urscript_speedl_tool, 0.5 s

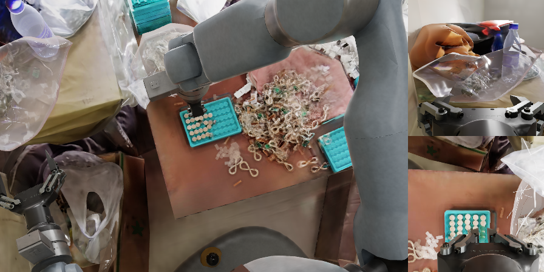R -26 1063 324, 0 100 0, -32 0 95, 15. L -384 964 185, -42 28 86, 90 1 43, 103. Camera 1117, 0 97 24, 100 0 0

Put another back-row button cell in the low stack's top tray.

speedl(in_tool([-0.004, -0.002, 0.023, 0.00, 0.00, 0.00]), a=5) # right
rq_move(218) # right
speedl(in_tool([0.000, 0.000, 0.000, 0.00, 0.00, 0.00]), a=5) # left
rq_move(0) # left
